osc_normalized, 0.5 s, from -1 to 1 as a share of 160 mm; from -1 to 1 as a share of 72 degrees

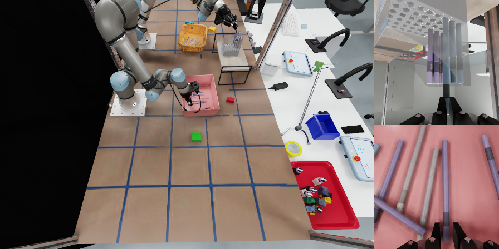R 445 -393 20, 26 5 -97, 20 -98 0, 17. L 772 49 318, 57 -75 -34, 79 61 0, 7. Camera 420 -1111 979, 0 49 -87, 100 -1 -1

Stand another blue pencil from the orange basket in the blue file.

[0.001, 0.000, -0.004, 0.000, 0.000, 0.000, 0.61, 0.003, 0.000, -0.001, 0.000, 0.000, 0.000, 0.99]
